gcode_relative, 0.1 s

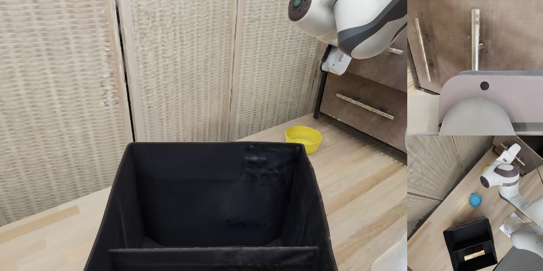R 401 -294 347, -1 -92 -39, 0 -39 92, 10. Camera -70 511 566, 72 -45 -52, -53 -85 0

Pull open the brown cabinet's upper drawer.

G91 G1 X0.2 Y12.9 Z-0.1 A1.5 B0.2 C-0.2 S4.0
